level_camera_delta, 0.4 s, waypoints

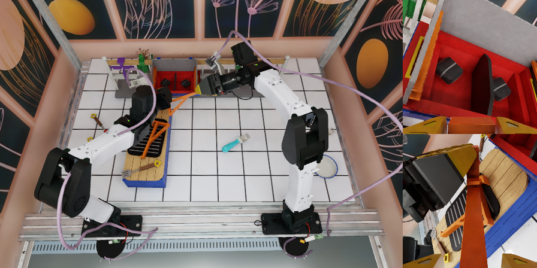R -4 713 560, -90 44 -3, 35 75 56, 36. L -149 749 587, 17 38 91, 89 -46 3, 26. Camera 945, 0 88 48, 100 0 0

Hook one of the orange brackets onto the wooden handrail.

R496506499503500500501 L500500499500500500487
